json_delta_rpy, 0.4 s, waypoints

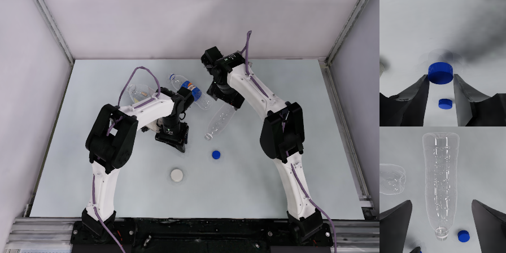R 441 -99 117, 38 -26 -89, -54 -84 2, 81. L 307 68 28, -7 4 -100, 96 -26 -8, 29. Camera -175 16 959, 52 2 -86, 1 -100 -2

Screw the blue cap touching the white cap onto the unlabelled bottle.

{"right": {"grip": 0.88}, "left": {"position": {"x": 6.7, "y": -12.6, "z": 92.4}, "rotation": {"roll": -8.2, "pitch": -13.6, "yaw": -1.6}, "grip": 0.00}}
